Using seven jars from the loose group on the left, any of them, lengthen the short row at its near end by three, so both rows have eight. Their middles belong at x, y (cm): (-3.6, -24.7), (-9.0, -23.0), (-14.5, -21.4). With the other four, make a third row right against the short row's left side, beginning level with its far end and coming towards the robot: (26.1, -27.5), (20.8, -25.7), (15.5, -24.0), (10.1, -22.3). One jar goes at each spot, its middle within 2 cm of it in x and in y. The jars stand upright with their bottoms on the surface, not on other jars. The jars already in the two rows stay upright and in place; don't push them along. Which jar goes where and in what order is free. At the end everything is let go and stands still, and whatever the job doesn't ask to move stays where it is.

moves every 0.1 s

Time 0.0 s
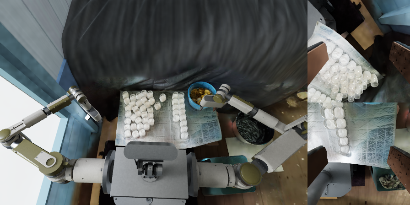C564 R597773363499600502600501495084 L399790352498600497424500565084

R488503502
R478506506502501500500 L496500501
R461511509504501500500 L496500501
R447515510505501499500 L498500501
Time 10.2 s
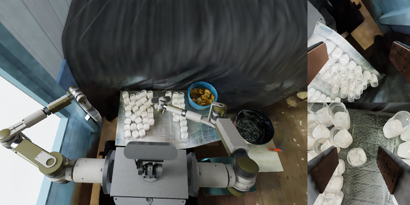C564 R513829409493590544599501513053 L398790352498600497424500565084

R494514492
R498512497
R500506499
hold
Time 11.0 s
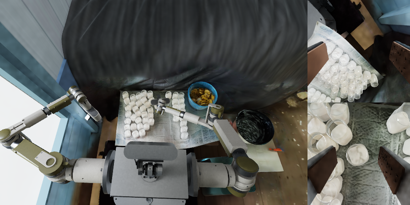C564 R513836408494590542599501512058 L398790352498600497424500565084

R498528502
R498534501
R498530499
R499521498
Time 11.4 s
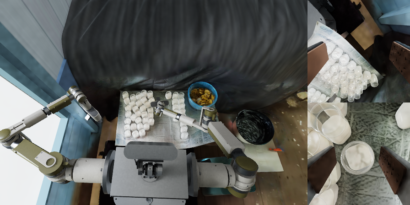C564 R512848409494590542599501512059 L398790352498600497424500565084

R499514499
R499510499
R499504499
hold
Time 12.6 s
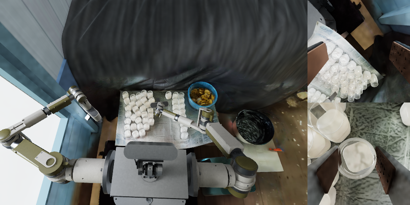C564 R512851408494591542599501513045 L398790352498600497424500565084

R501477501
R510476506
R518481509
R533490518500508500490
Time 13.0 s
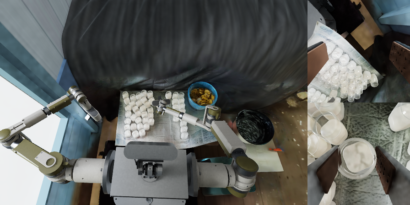C564 R517843410494591542599501511045 L398790352498600497424500565084

R543497524500514500490
R536499521500511500490
R527500517500508499490
R514500509500504500490
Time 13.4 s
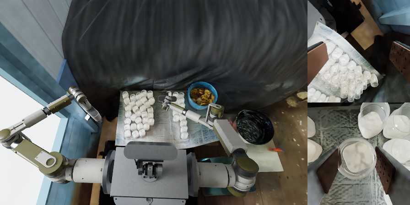C564 R532843418502591542600500496045 L398790352498600497424500565084

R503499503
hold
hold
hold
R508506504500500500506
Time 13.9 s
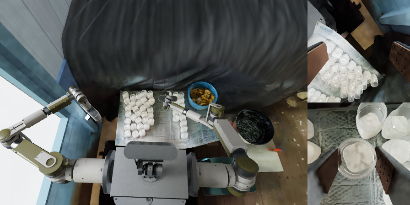C564 R532843419501591542600501496045 L398790352498600497424500565084

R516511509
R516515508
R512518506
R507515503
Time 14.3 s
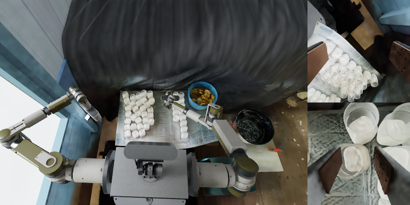C564 R538849423501590543600501496043 L398790352498600497424500565084

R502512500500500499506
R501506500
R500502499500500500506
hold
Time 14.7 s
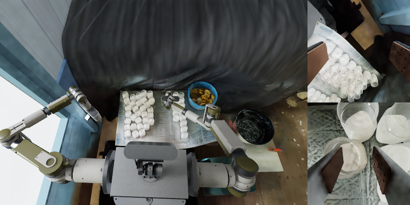C564 R538851422502590543600500495039 L398790352498600497424500565084

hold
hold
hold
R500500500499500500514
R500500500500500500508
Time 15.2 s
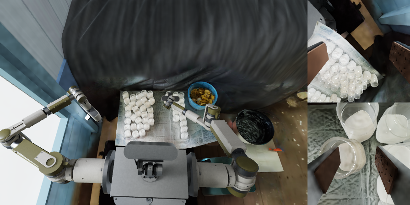C564 R538851422502591542600500496048 L398790352498600497424500565084

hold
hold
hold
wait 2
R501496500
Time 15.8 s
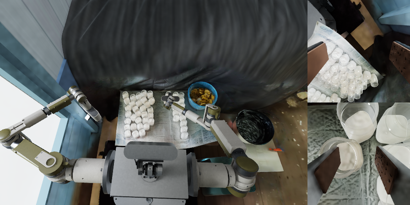C564 R538851422501590543600500496048 L398790352498600497424500565084

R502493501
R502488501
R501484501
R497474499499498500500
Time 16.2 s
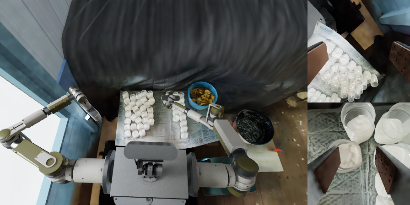C564 R538845422501591542600501496048 L398790352498600497424500565084

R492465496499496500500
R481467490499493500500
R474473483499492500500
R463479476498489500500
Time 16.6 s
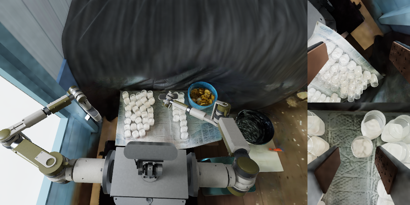C564 R529833416497592540600500507048 L398790352498600497424500565084

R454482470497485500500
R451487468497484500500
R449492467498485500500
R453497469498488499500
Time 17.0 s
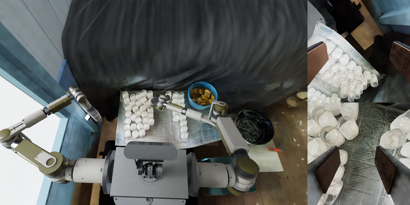C564 R508828403489593535596500528048 L398790352498600497424500565084

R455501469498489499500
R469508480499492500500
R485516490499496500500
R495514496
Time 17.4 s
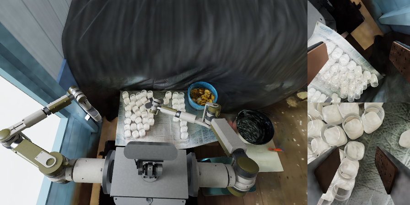C564 R498831396487594532593500537048 L398790352498600497424500565084

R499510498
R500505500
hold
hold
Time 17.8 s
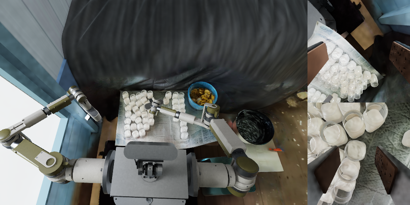C564 R497834396487594532593500537048 L398790352498600497424500565084

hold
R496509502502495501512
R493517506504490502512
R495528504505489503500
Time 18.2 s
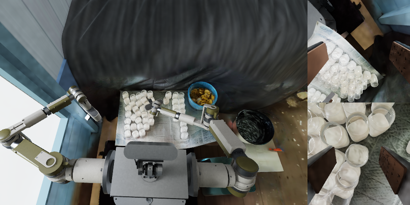C564 R496837398483593533590501545059 L398790352498600497424500565084

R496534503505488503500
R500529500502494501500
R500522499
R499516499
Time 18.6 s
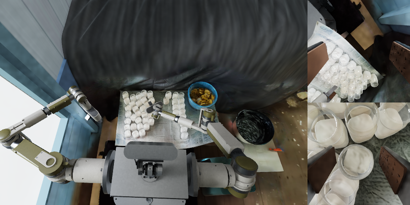C564 R495850399477590536585501553059 L398790352498600497424500565084

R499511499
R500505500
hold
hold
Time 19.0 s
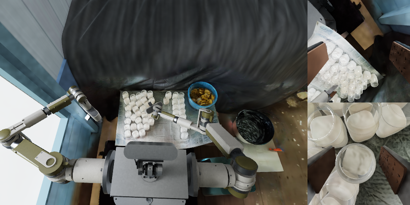C564 R495851399477591536585501553059 L398790352498600497424500565084

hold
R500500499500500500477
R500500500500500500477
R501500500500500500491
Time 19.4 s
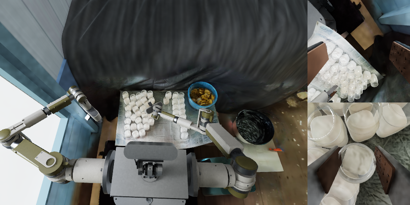C564 R495852399477591536585501553044 L398790352498600497424500565084

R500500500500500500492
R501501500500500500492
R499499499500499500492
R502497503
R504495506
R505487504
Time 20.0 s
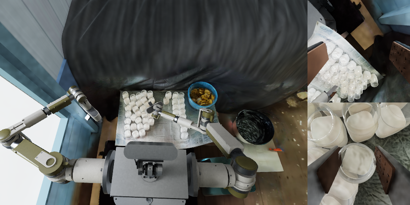C564 R495851399476591535584501554044 L398790352498600497424500565084

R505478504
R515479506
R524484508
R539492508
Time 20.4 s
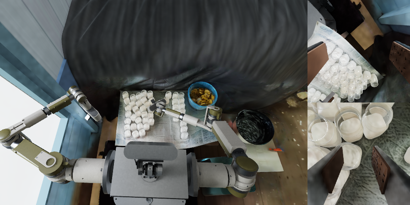C564 R502842401476590535584501554038 L398790352498600497424500565084

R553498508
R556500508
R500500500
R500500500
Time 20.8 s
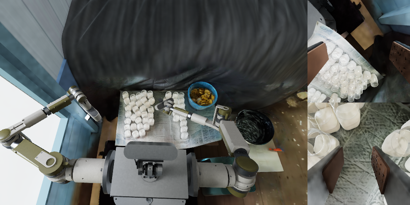C564 R517843404479591536585499553038 L398790352498600497424500565084

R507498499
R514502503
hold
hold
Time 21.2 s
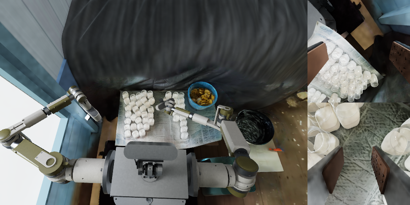C564 R518842403477591535585500553038 L398790352498600497424500565084

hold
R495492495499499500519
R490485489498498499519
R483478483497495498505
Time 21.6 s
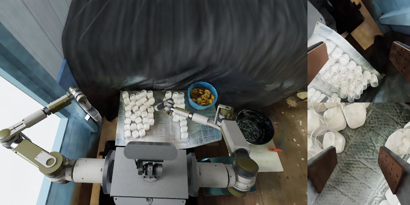C564 R514838399477592533583501556057 L398790352498600497424500565084

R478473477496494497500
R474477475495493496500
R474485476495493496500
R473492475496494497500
